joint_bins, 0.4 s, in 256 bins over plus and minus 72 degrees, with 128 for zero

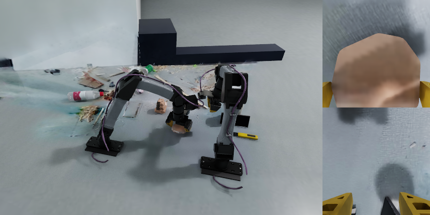R joints 8 100 84 -78 -14 -95, 293 -228 137, -9 24 -97, 97 22 -4, 44. L joints -67 119 92 -57 -7 -54, 180 -69 56, 16 -5 -99, -23 -97 1, 85. Camera -698 -183 850, 78 19 -60, 24 -97 -1

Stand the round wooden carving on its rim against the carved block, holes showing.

132 109 94 166 86 118 123 162 122 123 114 180 177 179
